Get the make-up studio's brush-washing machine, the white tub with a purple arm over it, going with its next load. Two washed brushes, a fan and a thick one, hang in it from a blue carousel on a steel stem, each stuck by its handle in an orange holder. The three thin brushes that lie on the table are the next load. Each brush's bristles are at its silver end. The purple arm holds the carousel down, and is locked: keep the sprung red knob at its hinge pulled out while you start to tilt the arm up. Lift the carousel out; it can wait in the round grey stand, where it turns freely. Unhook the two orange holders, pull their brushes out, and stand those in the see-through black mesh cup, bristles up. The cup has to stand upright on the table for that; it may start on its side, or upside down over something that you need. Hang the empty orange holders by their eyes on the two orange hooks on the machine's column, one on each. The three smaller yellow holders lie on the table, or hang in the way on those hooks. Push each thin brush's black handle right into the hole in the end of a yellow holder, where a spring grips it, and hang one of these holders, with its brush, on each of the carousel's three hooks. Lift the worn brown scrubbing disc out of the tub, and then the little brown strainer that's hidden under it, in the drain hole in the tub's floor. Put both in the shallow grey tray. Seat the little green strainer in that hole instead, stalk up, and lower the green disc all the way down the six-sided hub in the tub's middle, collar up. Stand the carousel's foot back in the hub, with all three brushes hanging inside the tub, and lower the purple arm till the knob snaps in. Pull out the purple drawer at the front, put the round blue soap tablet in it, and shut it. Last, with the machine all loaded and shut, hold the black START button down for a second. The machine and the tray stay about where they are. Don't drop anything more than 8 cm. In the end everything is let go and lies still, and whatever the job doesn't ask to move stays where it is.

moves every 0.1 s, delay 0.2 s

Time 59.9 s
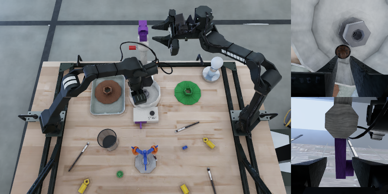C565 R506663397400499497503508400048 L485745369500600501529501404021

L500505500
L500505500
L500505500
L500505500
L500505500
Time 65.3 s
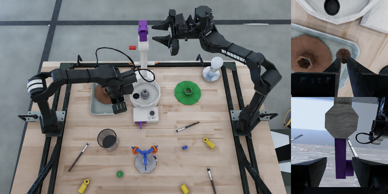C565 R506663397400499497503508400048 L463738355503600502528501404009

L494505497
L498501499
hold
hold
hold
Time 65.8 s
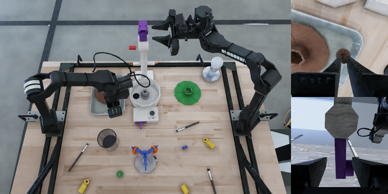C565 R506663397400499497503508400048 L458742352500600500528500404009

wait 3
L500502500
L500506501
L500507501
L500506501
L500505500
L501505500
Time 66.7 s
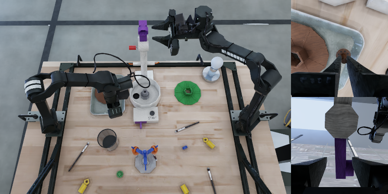C565 R506663397400499497503508400048 L458744353500600500528500404009

L500504500
L500504501
L500505501
L501505500
L500505500
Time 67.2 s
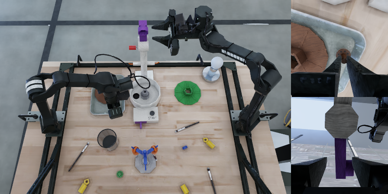C565 R506663397400499497503508400048 L458746353500600500528500404009

L500505501
L500506501
L500505500
L500504500
L500502500
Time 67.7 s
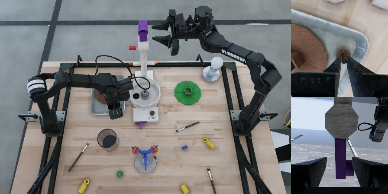C565 R506663397400499497503508400048 L458749353500600500528500404009

hold
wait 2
L500501500500500500518
L500501500500500500518
L500501500500500500514
hold
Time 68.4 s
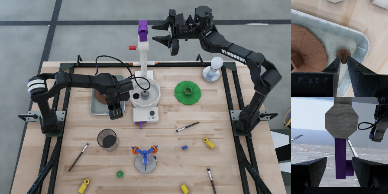C565 R506663397400499497503508400048 L458749353500600500528500404018

hold
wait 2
L500491500
L500482500
L500477500
L500478500
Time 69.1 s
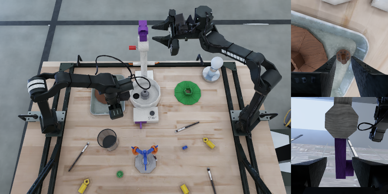C565 R506663397400499497503508400048 L458748353501600501528500404026

L500487500
L500495500
hold
hold
hold
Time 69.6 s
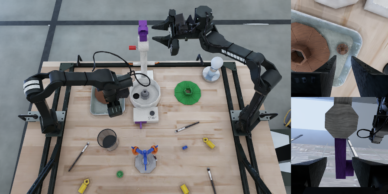C565 R506663397400499497503508400048 L458741353500600500528500404026

hold
L503498496501501500500
L510491486501504499500
L518482470502508497500
L523474455503511495500
L525468441503514494500
L521463430503516493500
L513460422502517492500
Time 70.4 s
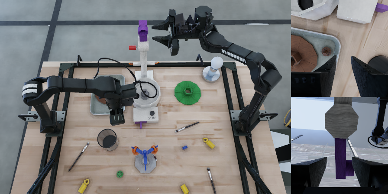C565 R506663397400499497503508400048 L466733339505600503516502401026

L503459419501517492500
L495460421500516492500
L487463429499515493500
L483468441498512494500
L483475457498509495500
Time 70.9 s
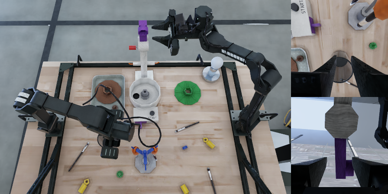C565 R506663397400499497503508400048 L469714301519598502487504401026

L489485474499506497500
L496495490
hold
hold
hold
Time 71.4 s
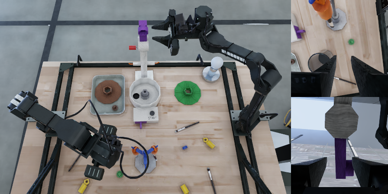C565 R506663397400499497503508400048 L464705285525597497476504403026

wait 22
L503507497500500501500
L508528487501501506500
L513553476501501511500
L512572470501501514500
L508579472501501514500
L502570479502501512500
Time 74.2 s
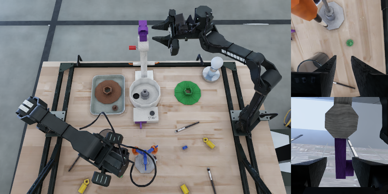C565 R506663397400499497503508400048 L468719279515599499475503403026

L499547487501501508500
L499519494500500503500
L500503498
hold
hold
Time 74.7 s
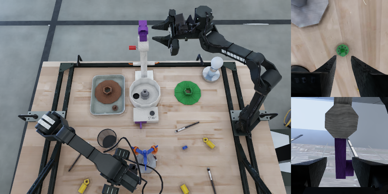C565 R506663397400499497503508400048 L468744271501600500474500404026

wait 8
L500503500
L501505500
L501505500
L501506500
L500506500
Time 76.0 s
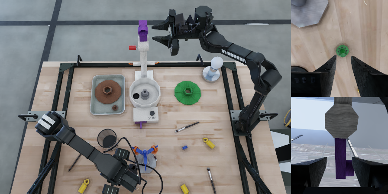C565 R506663397400499497503508400048 L468744271501600500474500404026

L500505500
L500505500
L500505500
L500506500
L500506500
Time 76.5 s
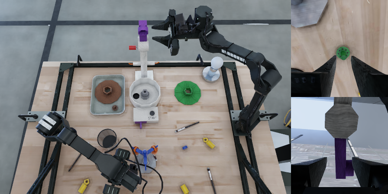C565 R506663397400499497503508400048 L468747272501600500474500403026

L500505500
L500505500
L500504500
L500503500
hold
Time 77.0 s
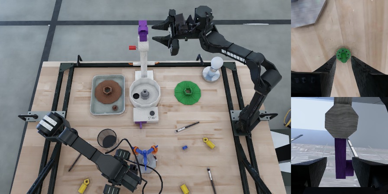C565 R506663397400499497503508400048 L468749272501600500474500403026

hold
hold
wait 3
L501499500500500500475
L500500500501500501474
L500499499500500500486
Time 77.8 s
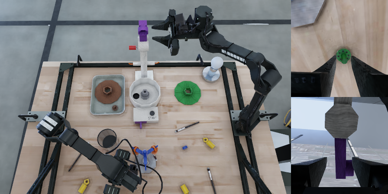C565 R506663397400499497503508400048 L468750272501600500474500403020

L500500500500500500492
L500500500500500500492
L500499500500500500492
L500489500
L500479500
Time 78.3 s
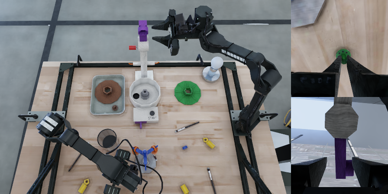C565 R506663397400499497503508400048 L468750272500600500474501403009

L500465500499500498492
L500457500498500496492
L500453499496501495492
L500452500496500494492
L500452500496500494492
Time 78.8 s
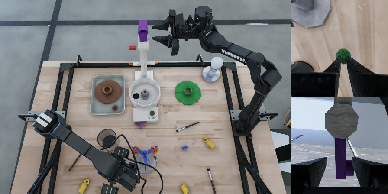C565 R506663397400499497503508400048 L469736271503600499474500403009

L501452500497500494492
L500460500497500495492
L500467500497500496492
L500483500
L500494500
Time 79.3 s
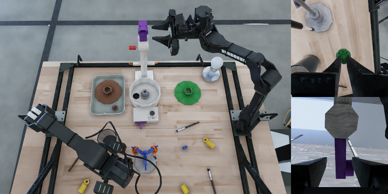C565 R506663397400499497503508400048 L469714271513599493474496404009

hold
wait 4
L503500508500499500492
L509501527501494501492
L515503552502489502492
L516504572502484502492
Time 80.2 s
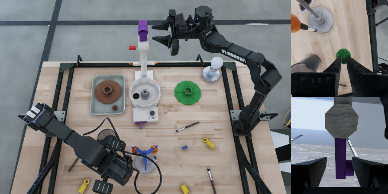C565 R506663397400499497503508400048 L470711274514599492475496403009

L511505584502482502492
L504506585502481503492
L497505577501483502492
L492504561501487502492
L493503537501492501492
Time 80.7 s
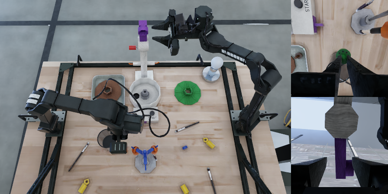C565 R506663397400499497503508400048 L474714311511599499504498400009

L497501514500497500492
L499500503
hold
hold
hold
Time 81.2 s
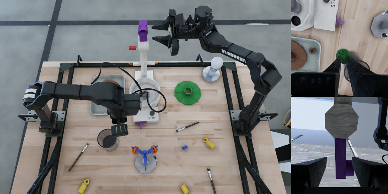C565 R506663397400499497503508400048 L472714324510600500514499401009

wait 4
L505503508500499501492
L519509531501496501492
L532518560501493501492
L535528585501491501492
L527533595501491502492
L515531587501492502492
L505522558501495501492
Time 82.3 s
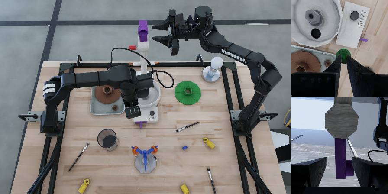C565 R506663397400499497503508400048 L483723350507600502524500403009

L501509525
L501501504
hold
hold
hold
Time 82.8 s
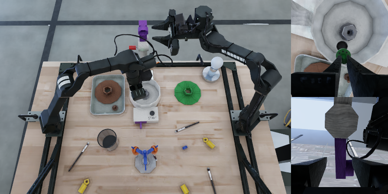C565 R506663397400499497503508400048 L486731370506600503530501404009

hold
L500503500
L500504500
L500505500
L500505500
L500505500499499501492
L500505500
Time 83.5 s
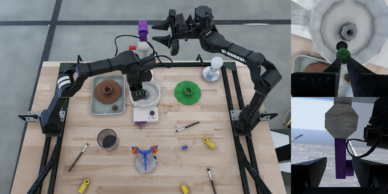C565 R506663397400499497503508400048 L486732369506600503529501404009

L500504500
L500505500
L500506500
L500505500
L500504500
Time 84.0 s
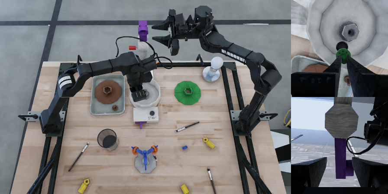C565 R506663397400499497503508400048 L485735369504600502530501405009

L500505500
L500505500
L500504500
L500505500500499501492
L500504500
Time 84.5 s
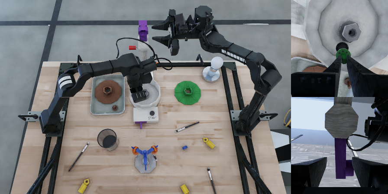C565 R506663397400499497503508400048 L485737369504600502530501405009

L500506500
L500505500
L500505500
L500505501
L500505500
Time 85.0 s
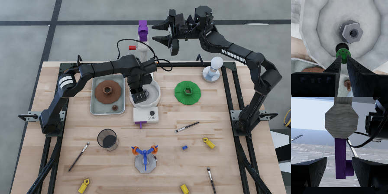C565 R506663397400499497503508400048 L485739369504600502531501405009

L499505500499500501492
L500505500
L500505500
L500505500
L500505500
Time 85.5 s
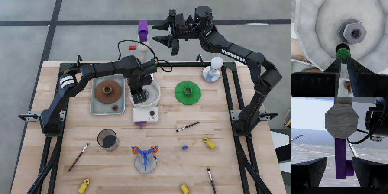C565 R506663397400499497503508400048 L485742369503600502531501405009

L500506500500499501492
L500505500
L500503501
L500503500
L500504500
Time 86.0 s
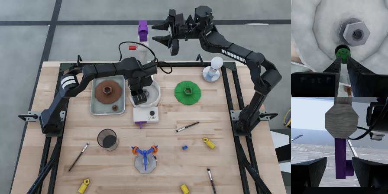C565 R506663397400499497503508400048 L485744369502600501532501405009

L500505500
L500506500
L499506500
L500505500
L500505500
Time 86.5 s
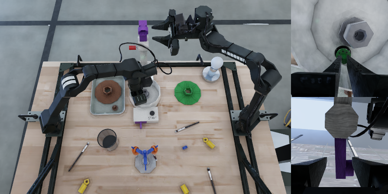C565 R506663397400499497503508400048 L485746369502600501532501405009

L500505501
L500505501
L500505501
L500505500
L499503500
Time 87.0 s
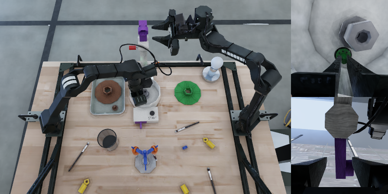C565 R506663397400499497503508400048 L485748369502600501532501405009

L500500500
hold
hold
hold
hold
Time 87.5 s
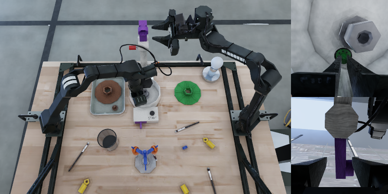C565 R506663397400499497503508400048 L486749369502600501532501405009

L499500500500500500514
L500500500500500500511
L500501500500500500508
hold
hold
hold
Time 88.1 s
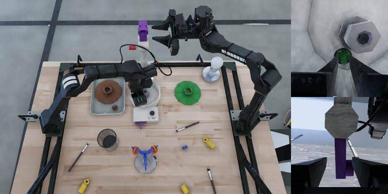C565 R506663397400499497503508400048 L486749369503600501532501405019

L499491500
L499480500
L500467500
L499460500
L499463499
L499469500
L500483500
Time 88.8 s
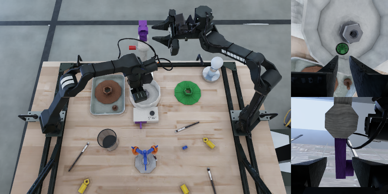C565 R506663397400499497503508400048 L485736369503600501532501405019

L500494500
hold
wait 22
L502495498501500498500
L508484494504501492500
L515470488507502483500
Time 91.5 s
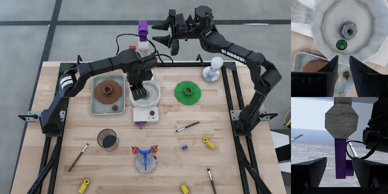C565 R506663397400499497503508400048 L485730369503600502532501405019

L518457482509502476500
L517449477509503473500
L513446476508503472500
L508450476507502474500
L504459480505502479500
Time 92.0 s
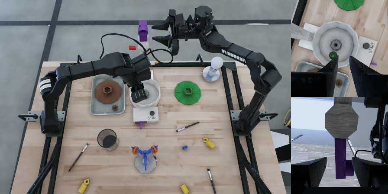C565 R506663397400499497503508400048 L493712361537592513529502404019

L501474487503501487500
L499489495501501494500
L499498499
hold
hold
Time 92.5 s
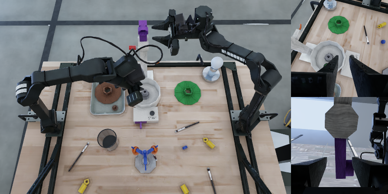C565 R506663397400499497503508400048 L495698354559579518527501404019

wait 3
R506511497500504495500
R519534490501511486500
R525542487502512483500
R515525492501506490500
R504506498
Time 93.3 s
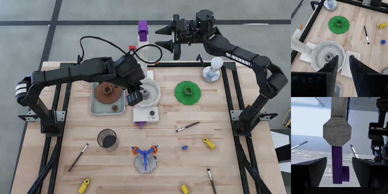C565 R511670395401511506495509400048 L495698355559579518527501404019

hold
hold
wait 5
R503511501500502497500
R511540503498504489500
R524578502495507477500
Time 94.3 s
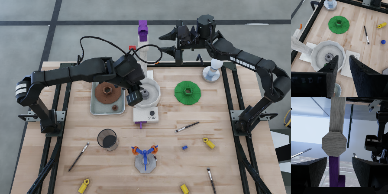C565 R513675393402517509493509401048 L495698355559579518527501404019

R540608496494508467500
R557622483493506461500
R570619470492501459500
R574602460492497461500
R565575460492495469500
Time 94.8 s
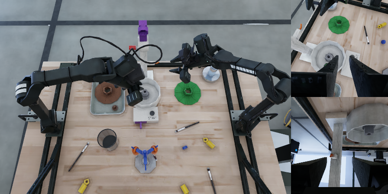C565 R533719388422561513488506401048 L495698355559579518527501404019

R543543472495496481500
R518517488498498492500
R504503498
hold
hold
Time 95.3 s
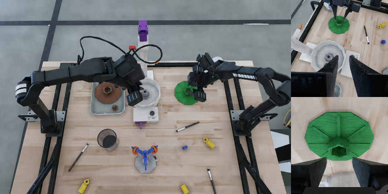C565 R556744375450586503495501400048 L495698355559579518527501404019

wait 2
R500507500500500500512
R499512501500500500512
R499513500500500500508
R499507500
R500506499
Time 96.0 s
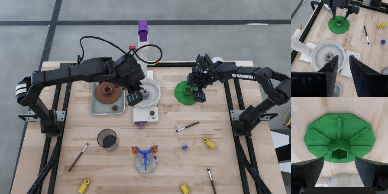C565 R555746375450586503495501400059 L495698355559579518527501404019

R500506500
R500507500
R500506500
R500506499
R500506500
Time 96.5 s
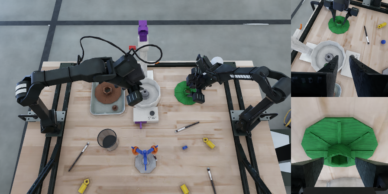C565 R555750375450586503495501400059 L495698355559579518527501404019

R500506500
R500504500
R501502500
hold
hold
